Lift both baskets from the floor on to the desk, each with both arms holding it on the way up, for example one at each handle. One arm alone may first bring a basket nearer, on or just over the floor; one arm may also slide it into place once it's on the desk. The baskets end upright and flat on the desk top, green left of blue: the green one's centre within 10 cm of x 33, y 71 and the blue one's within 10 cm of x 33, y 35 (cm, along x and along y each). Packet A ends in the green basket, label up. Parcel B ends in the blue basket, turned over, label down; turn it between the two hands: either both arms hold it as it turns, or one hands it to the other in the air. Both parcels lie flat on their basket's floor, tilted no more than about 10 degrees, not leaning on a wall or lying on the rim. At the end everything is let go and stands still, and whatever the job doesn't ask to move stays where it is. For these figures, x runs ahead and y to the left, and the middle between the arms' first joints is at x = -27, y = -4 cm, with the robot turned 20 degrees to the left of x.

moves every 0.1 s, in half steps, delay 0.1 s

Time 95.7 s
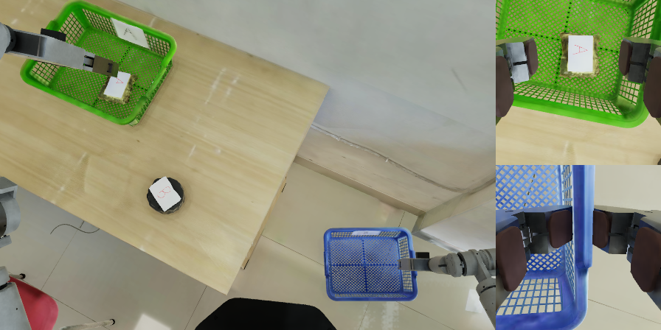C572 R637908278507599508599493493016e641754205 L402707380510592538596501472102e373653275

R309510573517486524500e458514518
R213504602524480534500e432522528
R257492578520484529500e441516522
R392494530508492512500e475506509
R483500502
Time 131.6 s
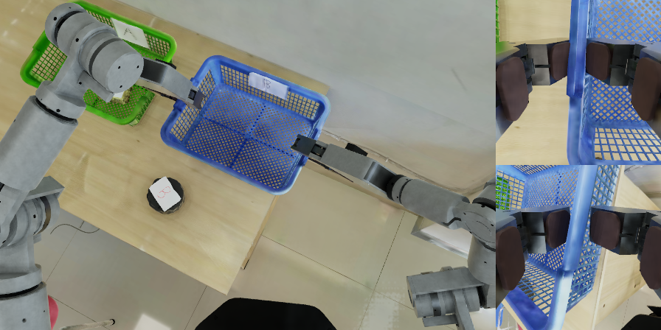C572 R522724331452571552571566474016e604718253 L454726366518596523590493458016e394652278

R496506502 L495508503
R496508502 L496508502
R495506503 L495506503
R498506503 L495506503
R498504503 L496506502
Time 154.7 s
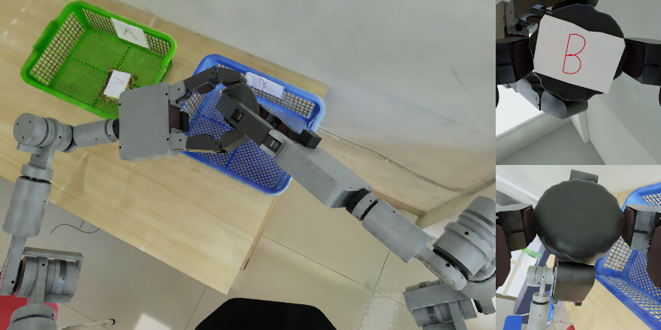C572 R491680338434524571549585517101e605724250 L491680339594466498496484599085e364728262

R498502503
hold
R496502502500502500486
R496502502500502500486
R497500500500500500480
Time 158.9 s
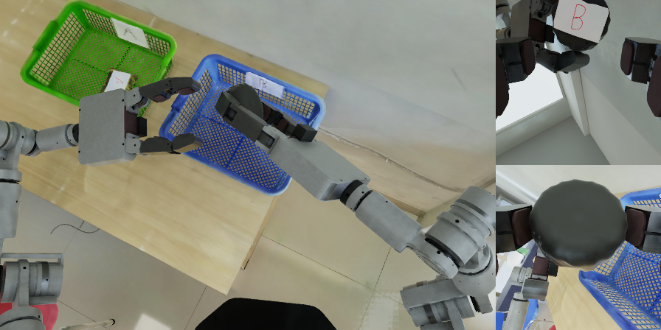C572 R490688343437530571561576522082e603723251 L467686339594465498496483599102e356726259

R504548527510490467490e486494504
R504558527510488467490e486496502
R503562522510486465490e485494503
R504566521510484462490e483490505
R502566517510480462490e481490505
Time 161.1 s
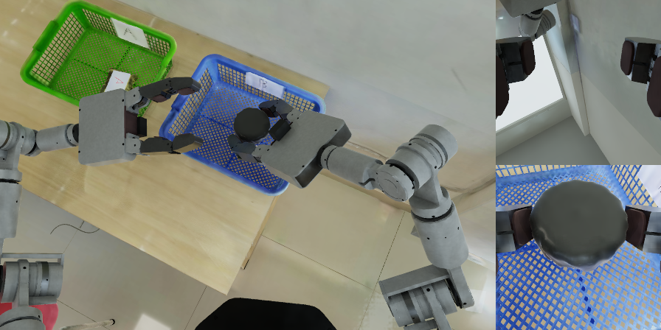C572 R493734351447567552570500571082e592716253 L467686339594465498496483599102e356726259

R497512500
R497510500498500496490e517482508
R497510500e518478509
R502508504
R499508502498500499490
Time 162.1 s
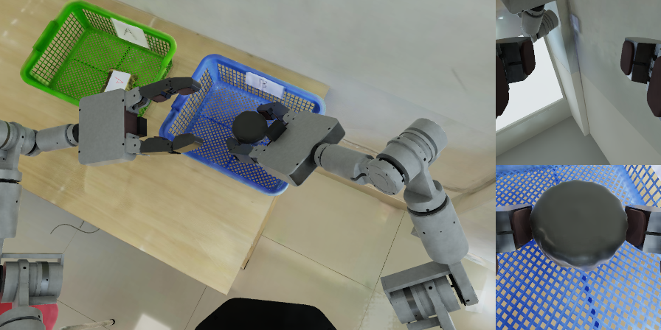C572 R491738351449570550570500571082e592714254 L467686339594465498496483599102e356726259

R498504499498500499490
hold
R497502500
R499504502
R500506500
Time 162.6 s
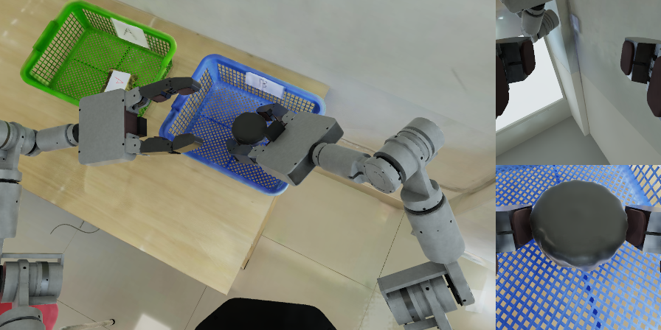C572 R491739351449570550570500571082e591714254 L467686339594465498496483599102e356726259

R500506500
R500504500e515494504
R500502500500500500509e515492504
R504504501
R500500500500500500526
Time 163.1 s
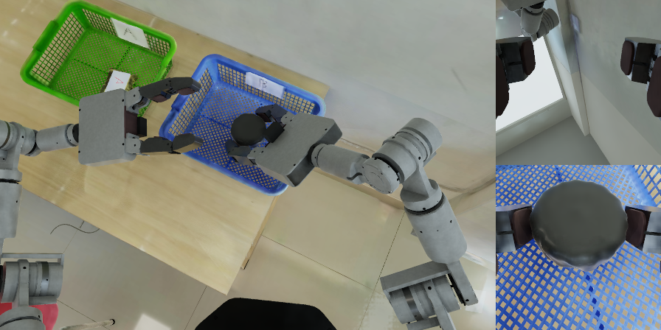C572 R491740350449570549570500571082e592714254 L467686339594465498496483599102e356726259

R500498500500500500526
R500496500500500500513
hold
hold
hold
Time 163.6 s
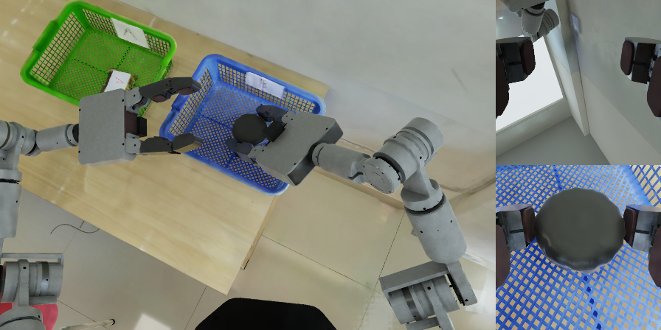C572 R491739351449570550570500571101e593714254 L467686339594465498496483599102e356726259

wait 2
R505482497502500501500e507502501
R520442488507502508500e528506500
R535402472512502514500e558508500
R549394460514500514500e570510499
R548408456514500511500e562510496
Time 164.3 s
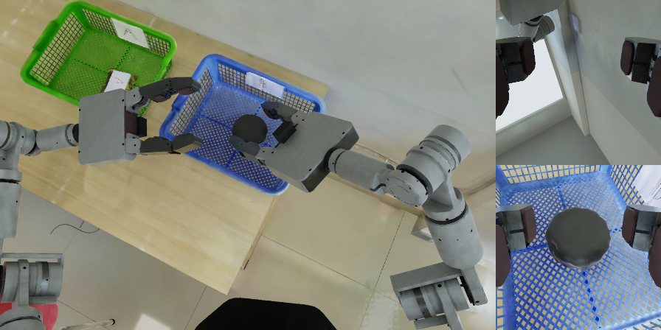C572 R497722345444562555570501571101e599715254 L467686339594465498496483599102e356726259

R535444466509500507500e542508495
R514480486e520504498
R504498498
hold
hold
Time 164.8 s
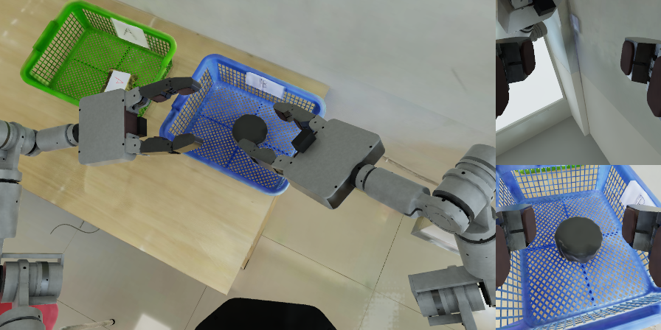C572 R501715340442558557570500571101e606716254 L467686339594465498496483599102e356726259

hold
hold
hold
hold
hold
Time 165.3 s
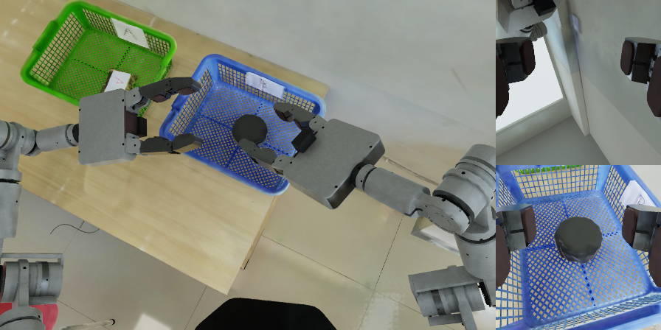C572 R501715340442558557570500571101e606716254 L467686339594465498496483599102e356726259

hold
hold
hold
hold
hold
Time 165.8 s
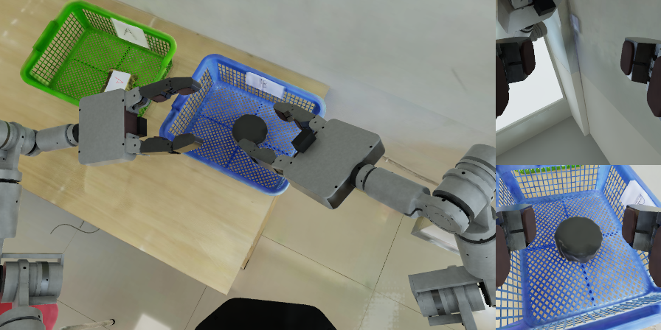C572 R501715340442558557570500571101e606716254 L467686339594465498496483599102e356726259

done
